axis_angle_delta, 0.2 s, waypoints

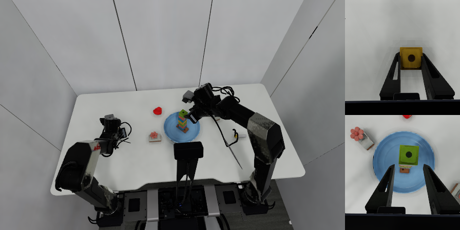R 334 -54 170, 44 49 -76, 76 -65 2, 46. L 338 315 39, 68 13 -72, 18 -98 0, 31. Camera -151 44 878, 56 -3 -83, -7 -100 -1

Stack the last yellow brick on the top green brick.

right position: -0.2 -2.1 1.1; rotation: -0.93 0.08 0.37 0.3; gripper: 4.6
left position: 0.3 -2.3 2.3; rotation: -0.12 -0.53 -0.84 2.1; gripper: 1.9
